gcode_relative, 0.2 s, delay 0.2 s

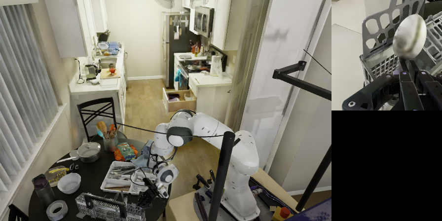R 233 507 139, -20 85 -48, 97 25 3, 9. Camera -521 617 1291, 80 -32 -51, -37 -93 0

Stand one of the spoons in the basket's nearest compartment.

G91 G1 X0.5 Y0.3 Z0.1 A0.0 B0.0 C0.0 S0.0
